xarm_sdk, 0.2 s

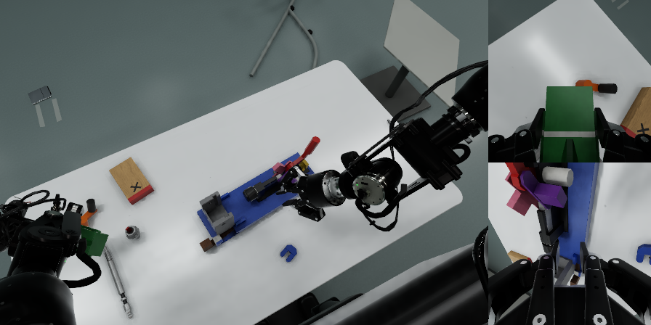R 338 -46 102, 40 38 -83, -88 -8 -46, 29. L 475 437 115, 38 18 -91, 72 -67 17, 61. Camera 136 167 847, 40 -20 -89, -45 -89 0
right.set_servo_cartesian([338.2, -46.4, 102.0, -151.1, 17.8, -75.1])
right.set_gripper_position(286)
left.set_servo_cartesian([475.0, 436.6, 115.2, 169.3, -22.7, 51.2])
left.set_gripper_position(592)

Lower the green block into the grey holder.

right.set_servo_cartesian([338.6, -54.3, 137.8, -150.2, 19.6, -75.4])
right.set_gripper_position(631)
left.set_servo_cartesian([473.4, 401.1, 129.4, 165.6, -18.0, 53.4])
left.set_gripper_position(197)
